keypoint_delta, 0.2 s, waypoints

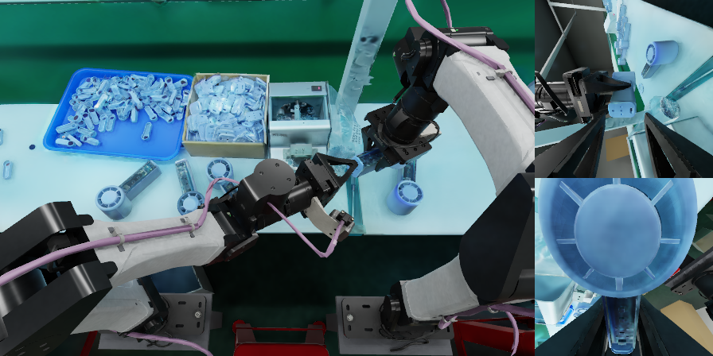R 189 551 272, -18 98 -11, 49 -1 -87, 29. L 125 532 235, 85 26 46, -22 97 -12, 50. Camera 704, -2 92 39, 100 2 0

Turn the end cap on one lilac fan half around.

R500500500514500474486500526 L508498506501496500499505499
